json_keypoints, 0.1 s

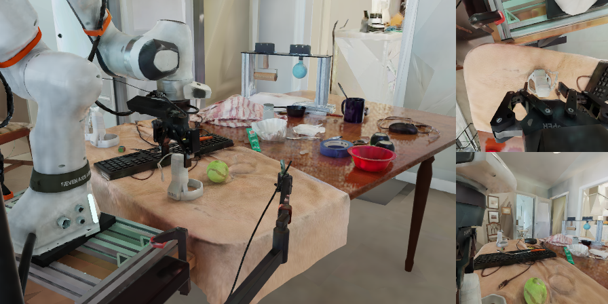R 233 -140 107, -1 1 -100, 20 98 0, 75. Camera -578 -729 492, 83 45 -34, 48 -88 0
{"arm": {"points": [234.3, -140.7, 226.9, 223.7, -186.5, 106.7, 243.0, -93.4, 107.2]}}

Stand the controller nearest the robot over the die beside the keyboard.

{"arm": {"points": [239.9, -141.3, 224.1, 229.7, -187.2, 104.0, 249.3, -94.7, 104.1]}}
